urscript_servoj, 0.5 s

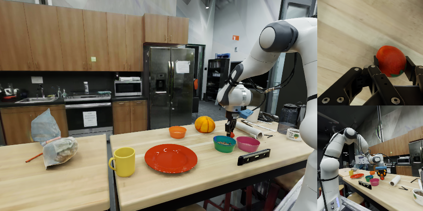R joints -16 19 -16 -127 9 145 -48, 470 -288 21, 0 0 -100, -18 98 0, 42. Camera -28 661 450, 78 -58 -24, -60 -80 0
servoj([-0.2748, 0.3239, -0.2786, -2.2089, 0.1536, 2.5389, -0.8419])
rq_move(133)

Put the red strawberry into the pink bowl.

servoj([-0.2552, 0.2028, -0.3051, -2.2554, 0.0986, 2.4714, -0.8063])
rq_move(247)
